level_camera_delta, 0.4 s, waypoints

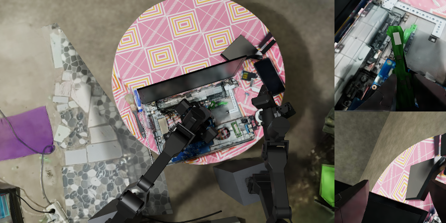R 353 1291 222, 0 31 95, 54 80 -26, 54. L 141 1427 152, 49 75 45, 69 -2 -72, 13. Camera 1511, 0 99 11, 100 0 0

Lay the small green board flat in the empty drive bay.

R500500500500500500501 L553521496500511500496
